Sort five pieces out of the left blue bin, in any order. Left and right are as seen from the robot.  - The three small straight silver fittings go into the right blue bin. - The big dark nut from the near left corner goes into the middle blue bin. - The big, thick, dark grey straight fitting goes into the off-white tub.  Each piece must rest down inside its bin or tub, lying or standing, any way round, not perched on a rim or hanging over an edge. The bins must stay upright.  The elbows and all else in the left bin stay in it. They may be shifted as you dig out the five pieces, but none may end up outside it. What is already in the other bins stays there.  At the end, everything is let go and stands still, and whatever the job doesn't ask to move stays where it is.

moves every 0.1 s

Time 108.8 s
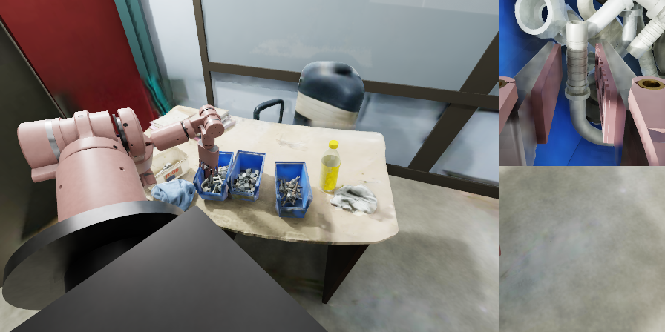C542 R684681260553566553572498430081e595628168 L455670419487599510580517442018e414601377 E544542

L500500500
hold
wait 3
L500500500500500500482
L500500500500500500482
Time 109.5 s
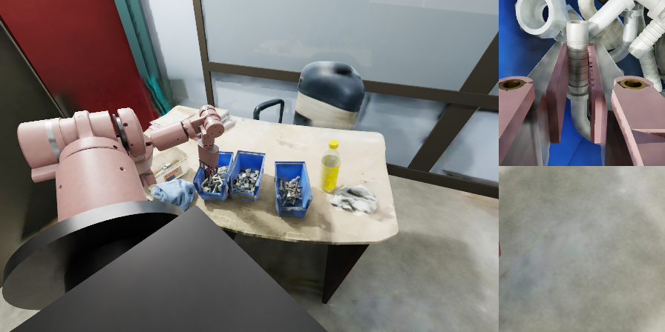C542 R684681260553566553572498430081e595628168 L455670419486599510580517442010e414601377 E544542

L500500500500500500491
L501500500500500500491
L500500500500500500491
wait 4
L501497500
L501494500
L501492500501499500491
L501491501501498500491
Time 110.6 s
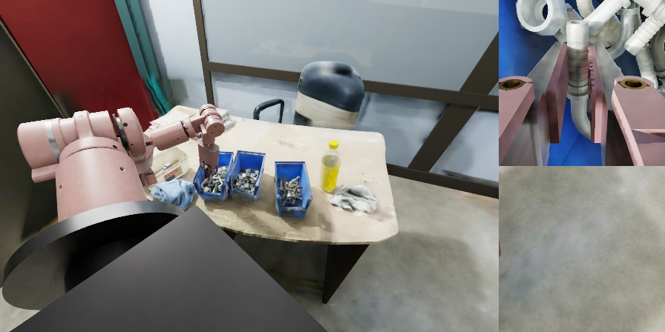C542 R684681260553566553572498430081e595628168 L455668418486598511580517443010e414601377 E544542

L502490500501495499491
L504488500502492498491
L505492499503489497491
L505496499503486497491
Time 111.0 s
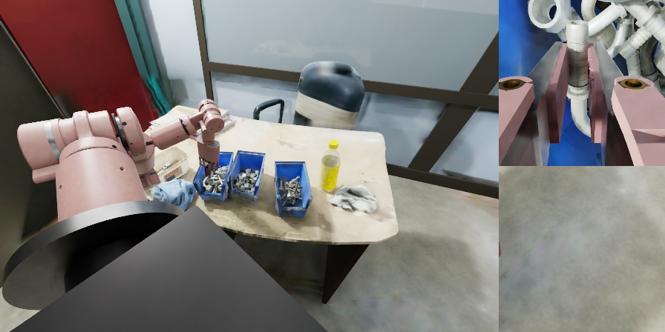C542 R684681260553566553572498430081e595628168 L457664418488599512588516456010e416602376 E544542

L506499498503486497491
L507500497503486497491
L507500496503486497491
L507500497504487497491
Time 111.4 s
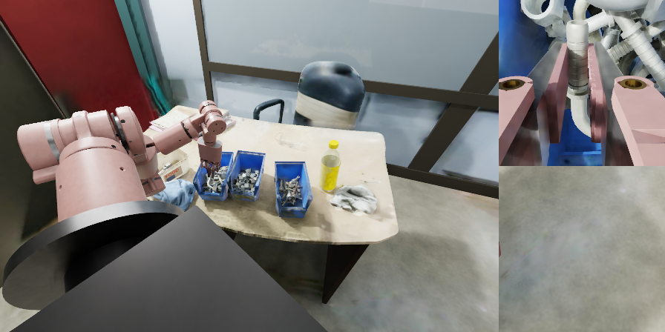C542 R684681260553566553572498430081e595628168 L459663417489598515596514477010e419606374 E544542

L506501497503486497491
L506501497503486497491
L505503498502490498491
L504505498501494499491
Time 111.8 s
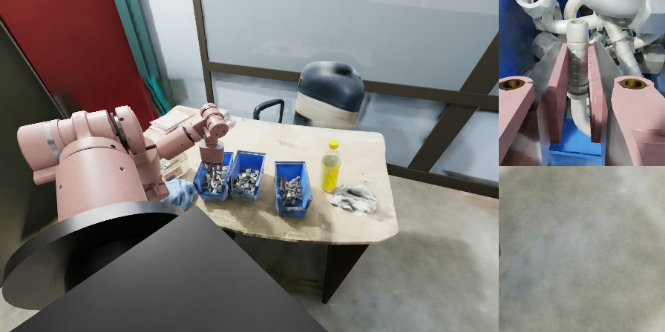C542 R684681260553566553572498430081e595628168 L462664416490598517599511495010e421609371 E544542

L502507499501497500491
L501510499
L500506500
hold
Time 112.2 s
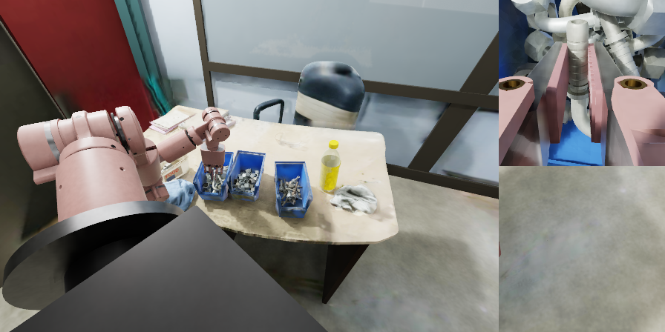C542 R684681260553566553572498430081e595628168 L462667416490598517599511497010e422610370 E544542

hold
hold
L500500500500500500514
L500500500500500500510
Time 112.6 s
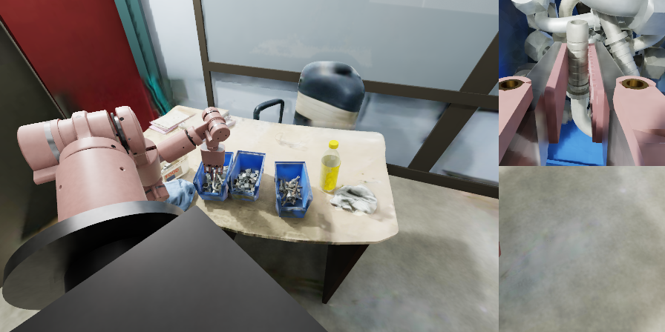C542 R684681260553566553572498430081e595628168 L462667416490598517599511497015e422610370 E544542

L500500500500500500508
hold
hold
hold
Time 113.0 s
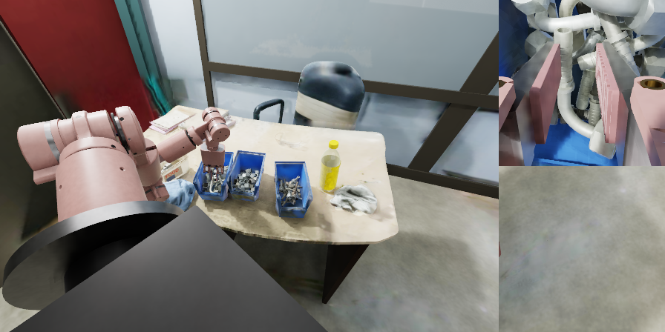C542 R684681260553566553572498430081e595628168 L462667416490598517599511497019e422610370 E544542

L501488498
L502476496
L502477496499508500500
L499482495497516501500
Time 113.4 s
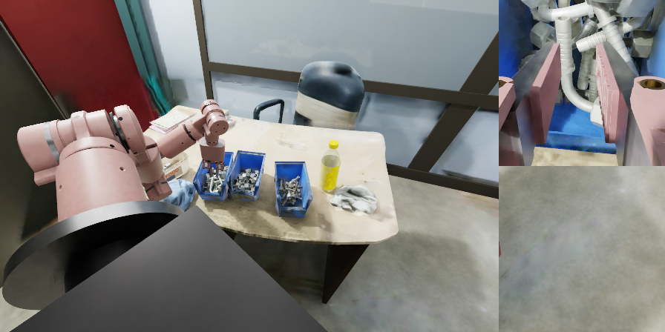C542 R684681260553566553572498430081e595628168 L463659414491598516599511488019e422608372 E544542

L497490497495524503500
L497496499494530503500
L495498498494531504500
L494499498495531504500
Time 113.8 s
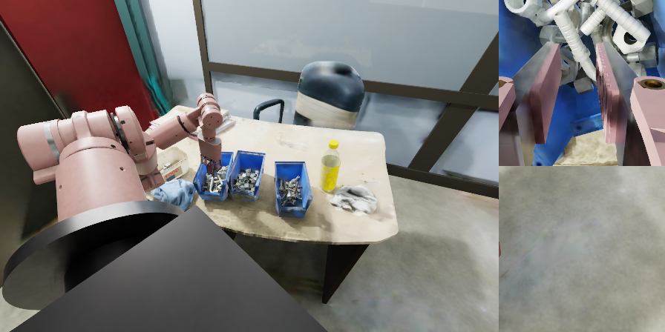C542 R684681260553566553572498430081e595628168 L461657413492599511582513445019e417602377 E544542

L494499498494532504500
L494499497494532504500
L494500497494531504500
L494500498494531504500
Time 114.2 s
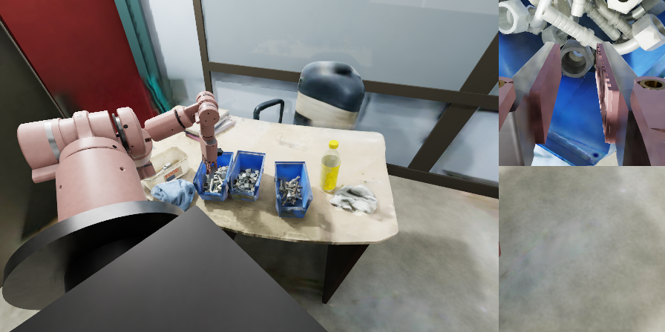C542 R684681260553566553572498430081e595628168 L459657411490599507550511414019e413596381 E544542

L494499498494532504500
L494500497494531504500
L494500498495527503500
L495499498495524503500
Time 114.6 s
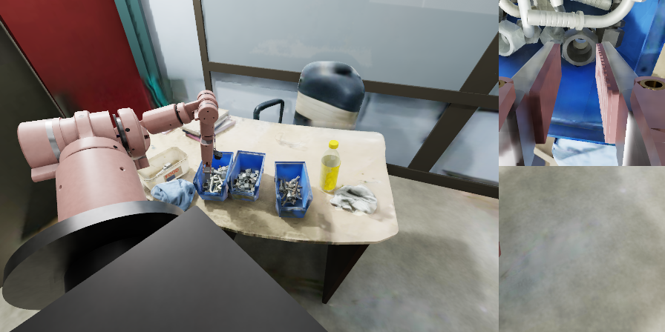C542 R684681260553566553572498430081e595628168 L457657410487599503499503400019e410589385 E544542

L497500499497516502500
L498500500498509501500
L499500499499504501500
hold
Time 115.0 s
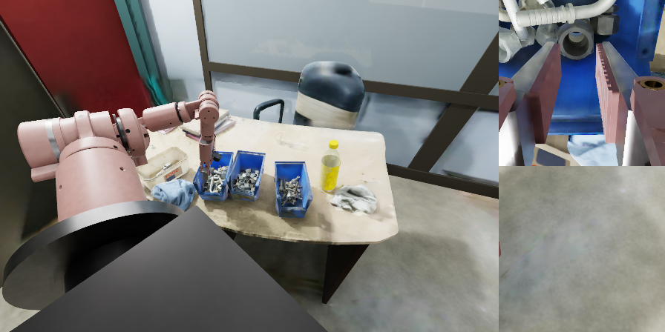C542 R684681260553566553572498430081e595628168 L456657410485599502487500401019e410587386 E544542

hold
hold
hold
L497509502500499500520
L494518505500498500520
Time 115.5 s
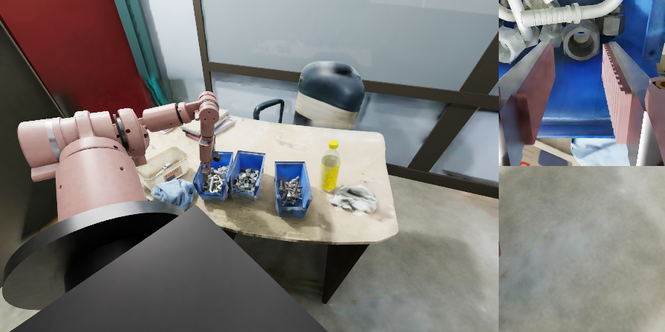C542 R684681260553566553572498430081e595628168 L455659411485599503488501401032e409587385 E544542

L493519503500499500513
L495518500
L498510499
hold
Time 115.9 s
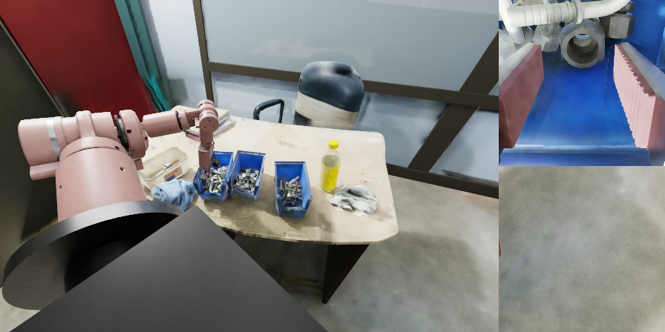C542 R684681260553566553572498430081e595628168 L454665411485599503488501401039e408590383 E544542

hold
hold
L499503499
L498507498500500501500
L498509499
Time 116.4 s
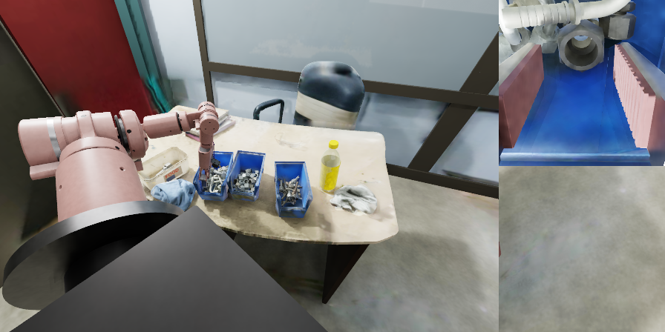C542 R684681260553566553572498430081e595628168 L453667411484599503488501401039e408590383 E544542

L499509500
L499508499
L498508499
L498507500
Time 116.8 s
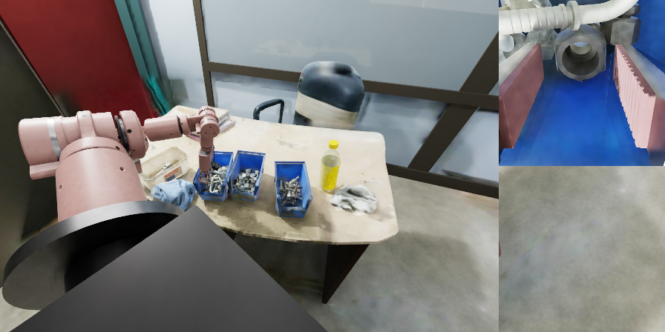C542 R684681260553566553572498430081e595628168 L453670411484599503488501401039e408592382 E544542

L499506500
L500504500
L499503500
L499503500
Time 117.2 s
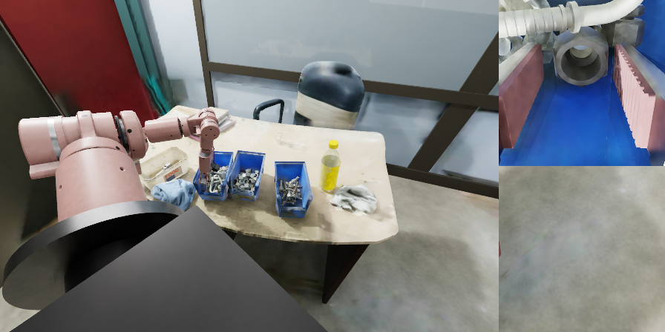C542 R684681260553566553572498430081e595628168 L453672411484599503488501401039e408592382 E544542

L500503499
L500501500
hold
hold
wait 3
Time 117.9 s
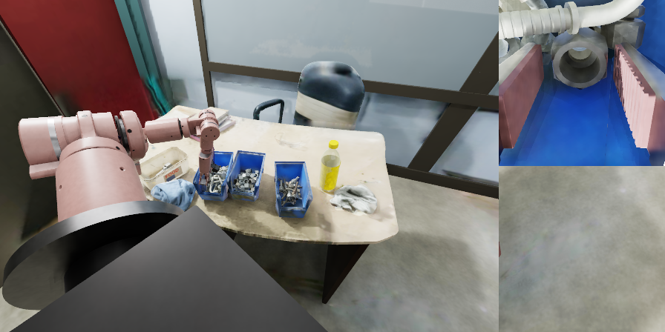C542 R684681260553566553572498430081e595628168 L452673411484599503488501401039e408592381 E544542

L500500500500500500462
L500500500500500500462
L500500500500500500473
L500500500500500500473
L500500500500500500473
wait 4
L500496500
L500493500
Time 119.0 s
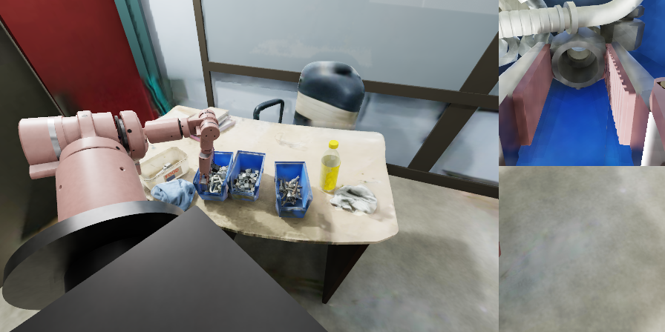C542 R684681260553566553572498430081e595628168 L452672411484599503488501401028e408592382 E544542

L501492500
L501492500
L500489500
L500485500
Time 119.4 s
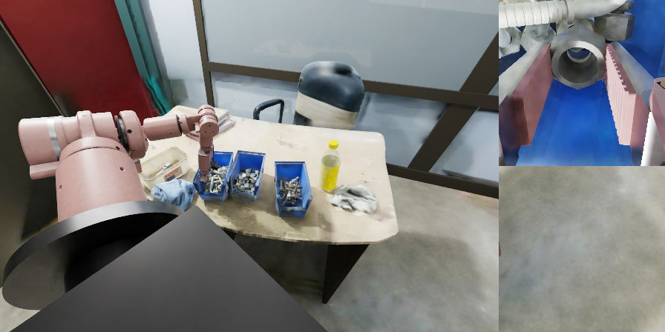C542 R684681260553566553572498430081e595628168 L452668410484599502488500401028e408590383 E544542

L501471501
L502459501
L504448503
L505440503
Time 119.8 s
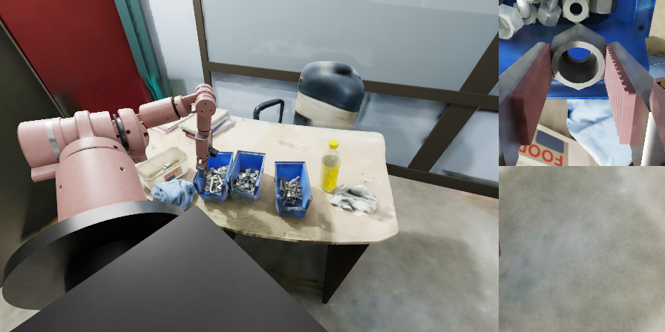C542 R684681260553566553572498430081e595628168 L453649410484599502488500401028e410584387 E544542

L517454508502489498490
L526472512503478496490
L532487514503473496490
L536498516504469495490
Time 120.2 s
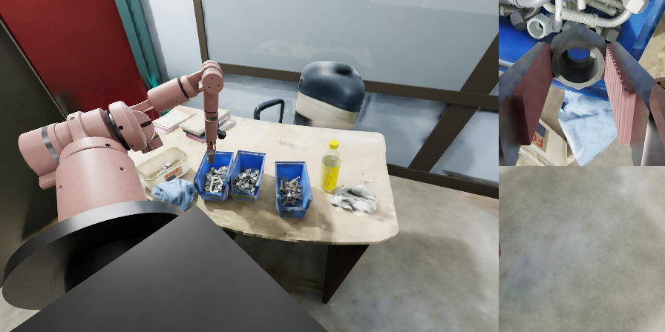C542 R684681260553566553572498430081e595628168 L464638415488599501524504403028e419579393 E544542

L538502516503468495490
L539502515503469495490
L539502515504468495490
L540503516503468495490
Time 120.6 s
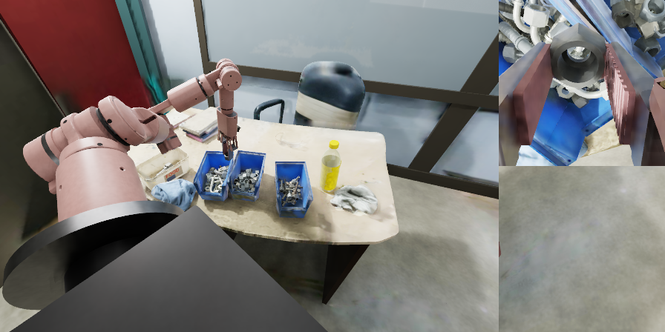C542 R684681260553567553572498430081e595628168 L480640422495600502569505427028e432581394 E544542

L539503515503469495490
L539503515503468495490
L535502514503472496490
L530501511503476497490
